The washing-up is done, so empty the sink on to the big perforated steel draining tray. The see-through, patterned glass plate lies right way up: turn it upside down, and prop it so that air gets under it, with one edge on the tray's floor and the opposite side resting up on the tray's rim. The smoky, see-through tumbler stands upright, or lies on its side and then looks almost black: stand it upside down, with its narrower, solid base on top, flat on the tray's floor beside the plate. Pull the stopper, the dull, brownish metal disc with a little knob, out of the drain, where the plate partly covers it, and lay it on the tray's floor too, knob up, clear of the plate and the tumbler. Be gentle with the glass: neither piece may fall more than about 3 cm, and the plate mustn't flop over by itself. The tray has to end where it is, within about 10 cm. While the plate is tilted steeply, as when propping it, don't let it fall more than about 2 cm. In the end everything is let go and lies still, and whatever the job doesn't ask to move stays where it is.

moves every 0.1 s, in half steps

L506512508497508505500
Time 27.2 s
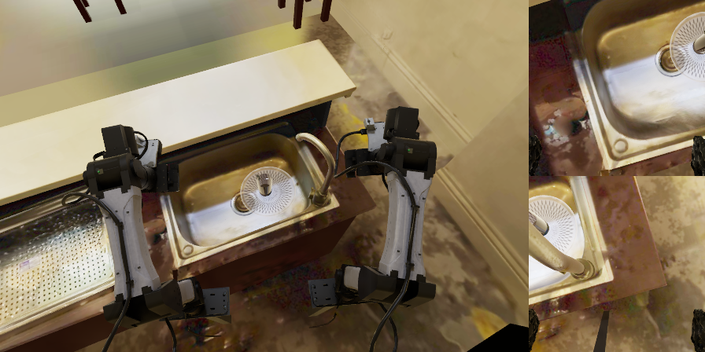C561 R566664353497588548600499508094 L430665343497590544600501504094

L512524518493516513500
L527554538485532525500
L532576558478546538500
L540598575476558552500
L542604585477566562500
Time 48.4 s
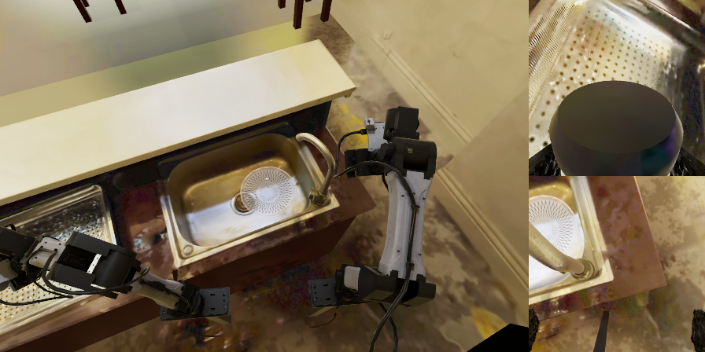C561 R566664353497588548600499508094 L316704289420553473448459575058

L414382465476462601490
L424422466464462584490
L441464464451462562490
L464508466435472528490
L479526470425478503490
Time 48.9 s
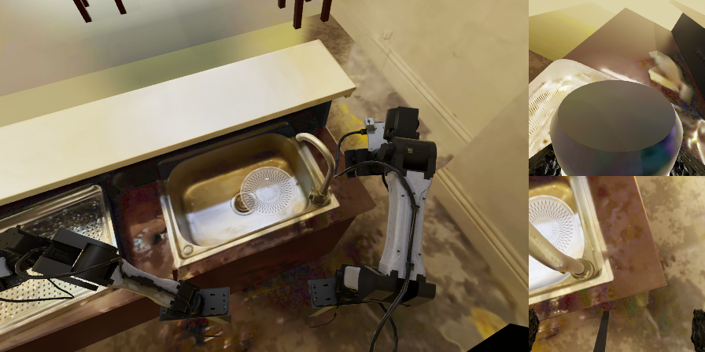C561 R566664353497588548600499508094 L304702284413515453451467580058

L492534477428488489490
L498546483436492483490
L499562489456494488490
L500580492472496495490
L500572492485496500490
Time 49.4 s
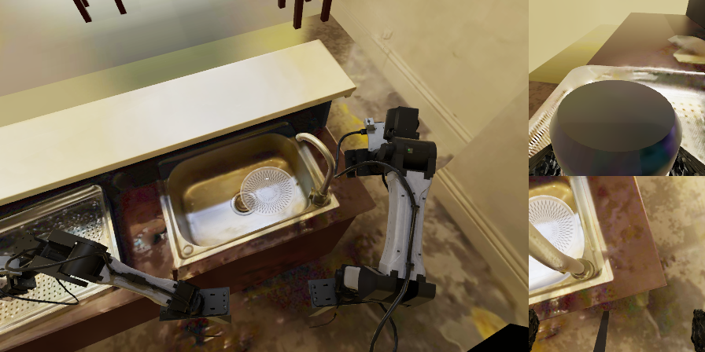C561 R566664353497588548600499508094 L304714283415511449449501586058

L502556492494494507490
L502524494499496512490
L500504494502494515490
L500496494503494513490
L500500494503494513490
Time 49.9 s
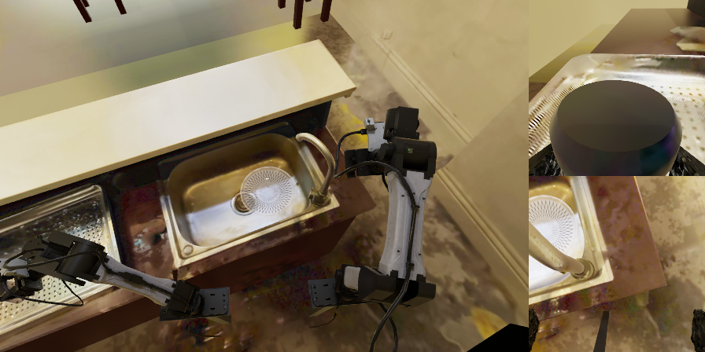C561 R566664353497588548600499508094 L304719283415510449449504586058

L500502494501494511490
L500502494501494511490
L499502496502496509490
L499496498502498509490
L496488499502498509490
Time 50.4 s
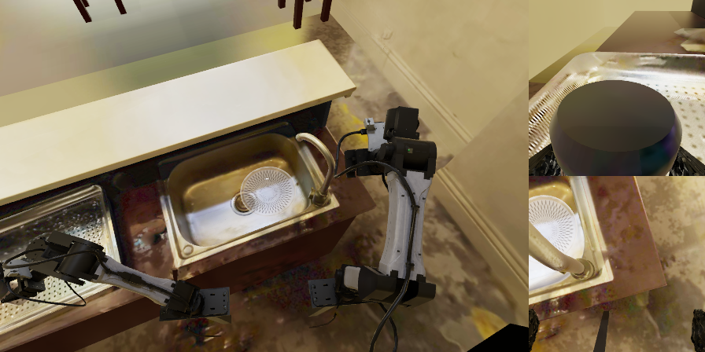C561 R566664353497588548600499508094 L304721282416508447447503585058

L496486501502500507490
L496492501
L495496503
L495498503
L497500503
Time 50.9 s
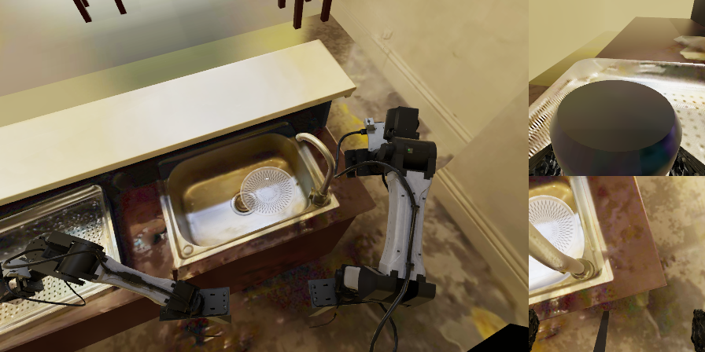C561 R566664353497588548600499508094 L304719282416506447447501585058

hold
hold
hold
L499504502501500498533
L499504502501500498533
L512490509501500498528
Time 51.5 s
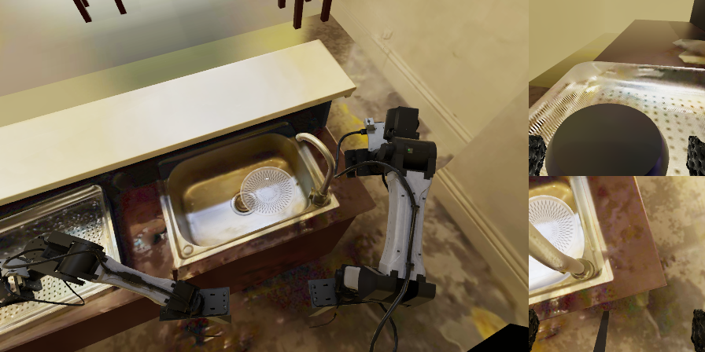C561 R566664353497588548600499508094 L303718282416505447447499585089

L527482515
L554458531
L576430541500502494500
L587424556501514496500
L589440565500524492500
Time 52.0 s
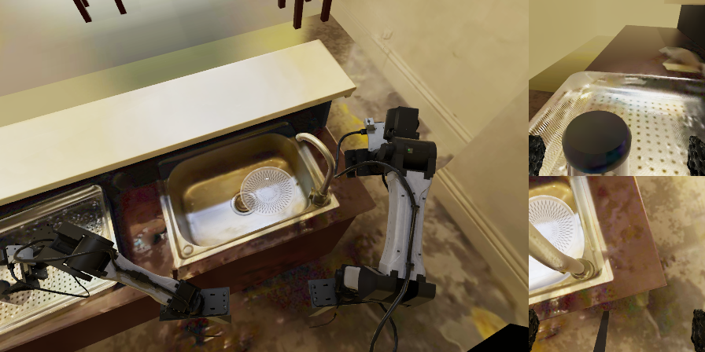C561 R566664353497588548600499508094 L313707291413504452452497587090

L600484582498544485500
L607514605497560481500
L616522625499576479500
L619514639505584483500
L624510642509588482500
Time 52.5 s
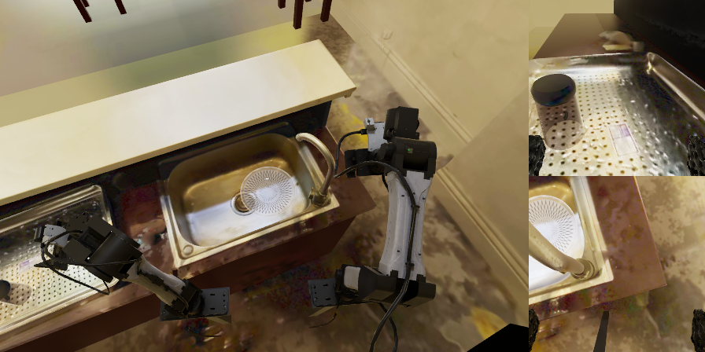C561 R566664353497588548600499508094 L335705311401510488487499599090

L631514640511588480500
L638524637512588476500
L645536633513586473500
L652544629513584466500
L658548622514582462500
